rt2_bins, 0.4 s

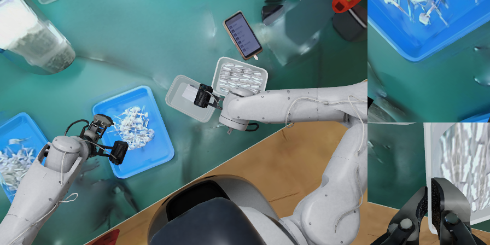R 350 -281 132, 18 -20 -96, 65 -71 27, 3. L 454 156 123, 16 -33 -93, -58 73 -36, 120. Camera 260 -40 1360, 8 -5 -100, -48 -88 0

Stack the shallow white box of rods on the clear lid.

0 138 170 129 128 128 118 255 128 128 128 128 128 128 0
